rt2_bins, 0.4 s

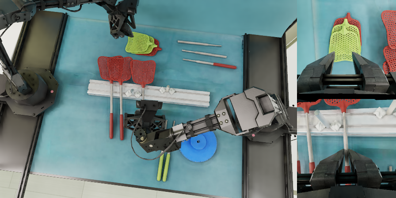R -31 6 32, 69 15 -71, 9 -99 -13, 8. L 290 86 90, -5 -56 -83, -100 7 2, 35. Camera -239 -27 897, 29 2 -96, 11 -99 1

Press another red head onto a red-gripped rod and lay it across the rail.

0 128 129 128 129 128 128 152 128 128 128 128 128 128 108
